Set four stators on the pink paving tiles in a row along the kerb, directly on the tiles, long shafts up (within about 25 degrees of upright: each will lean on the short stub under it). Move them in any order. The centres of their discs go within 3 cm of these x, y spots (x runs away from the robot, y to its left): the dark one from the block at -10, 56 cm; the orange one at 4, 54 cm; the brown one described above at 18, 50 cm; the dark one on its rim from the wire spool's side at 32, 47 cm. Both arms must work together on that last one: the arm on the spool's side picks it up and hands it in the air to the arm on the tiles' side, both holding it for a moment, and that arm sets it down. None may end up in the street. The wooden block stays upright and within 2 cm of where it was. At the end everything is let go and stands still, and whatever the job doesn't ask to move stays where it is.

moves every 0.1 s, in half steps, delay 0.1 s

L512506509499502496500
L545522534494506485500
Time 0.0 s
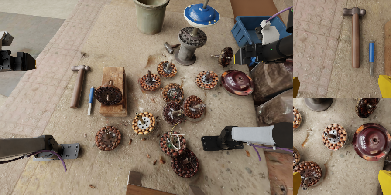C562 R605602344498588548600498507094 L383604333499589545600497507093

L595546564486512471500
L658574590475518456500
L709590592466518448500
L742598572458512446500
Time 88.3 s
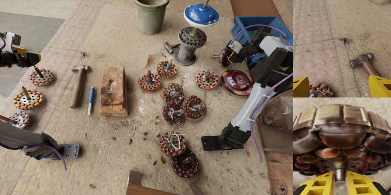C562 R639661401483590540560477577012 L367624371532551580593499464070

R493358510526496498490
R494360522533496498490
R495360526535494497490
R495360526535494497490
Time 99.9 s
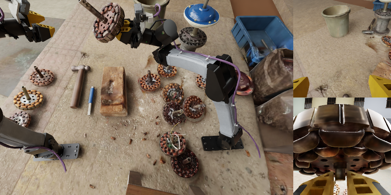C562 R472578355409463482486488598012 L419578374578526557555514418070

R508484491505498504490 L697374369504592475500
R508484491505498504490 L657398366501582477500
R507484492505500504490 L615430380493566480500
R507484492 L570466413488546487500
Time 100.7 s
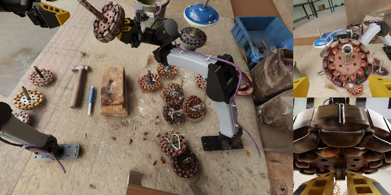C562 R473575354409462481485486598012 L447556351598512517514519403070

L502520499484506499500
R500504503 L502518499486506498500
R500506503 L502516499487504500500
R500506503 L500510500492502499500
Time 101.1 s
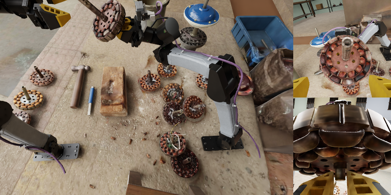C562 R473575354409462481485485598012 L448558351598512515513515402070

R500506503 L500504497
R498506501
R498506501
R500504503
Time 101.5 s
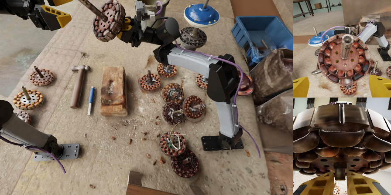C562 R473575354409462481485485598012 L448558351598512514512513402070

R500504503
R500504503
R498504501 L499494498
R500504503 L500494497
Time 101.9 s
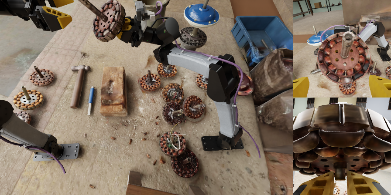C562 R473575354409462481485485598012 L448559351598513514512511401070

R500504503 L500494497
R500504503 L518498494505500496500
R498504501 L537500490508500491500
L560498488512500489484
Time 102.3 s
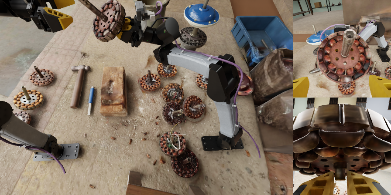C562 R473575354409462481485485598012 L450562351599512512511507401070

R500504503 L567482493516496488484
R500504503 L554470505520492490491
L542470516518488491500
L534474522516486495500
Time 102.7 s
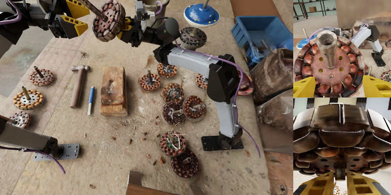C562 R473575354409462481485485598012 L461563347600506507507510401055

L531480522512486496500
L528484521509486498500
L518490524507486500500
L515494527506486501500
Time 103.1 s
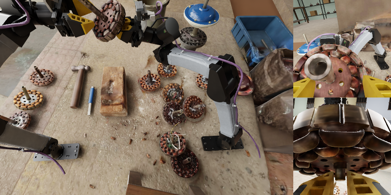C562 R473575354409462481485485598012 L465561347600505508507512401055

L516494528506486501500
L520494527506488501500
L520494527506488501500
L514494529504488499500
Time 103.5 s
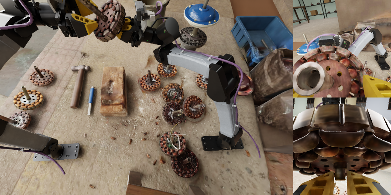C562 R473575354409462481485485598012 L467561347600506508507512401055

L511494532504488499500
L511494532506488498500
L513496530507488500500
L510496530506488501500
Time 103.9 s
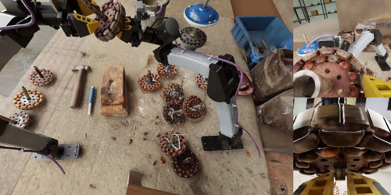C562 R473575354409462481486485598012 L468561347599505509508512401055

L508498531506488501500
L505498531506490501500
L505498531506490501500
L506496528506490501500
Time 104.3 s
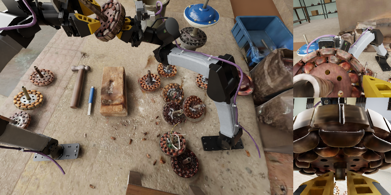C562 R473575354409462481486485598012 L468561348599505510509512401055

L504496522504490499500
L502498513504494499500
L500496507
L501498504
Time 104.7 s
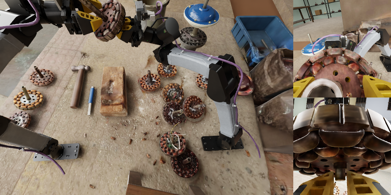C562 R473575354409462481486485598012 L469561350599505513513514402055

hold
hold
hold
hold
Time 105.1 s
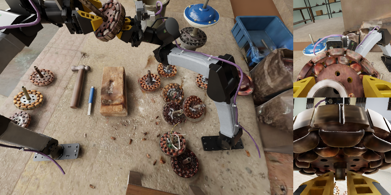C562 R473575354409462481486485598012 L469561351599505514513514402054

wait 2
L500498500
L502496503
L504496502
hold
